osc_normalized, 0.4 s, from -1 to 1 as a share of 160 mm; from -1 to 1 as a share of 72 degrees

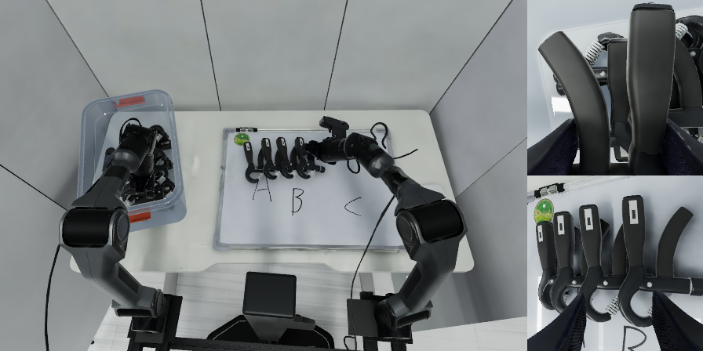R 429 -116 140, 41 42 -81, 5 -90 -44, 47. L 333 374 144, 1 30 -95, 99 9 4, 56. Camera -89 6 961, 47 2 -88, 3 -100 -1

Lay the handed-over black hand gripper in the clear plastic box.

[0.002, -0.019, -0.013, -0.009, -0.006, 0.012, 0.06, -0.024, 0.001, -0.179, 0.001, 0.020, 0.019, 0.69]
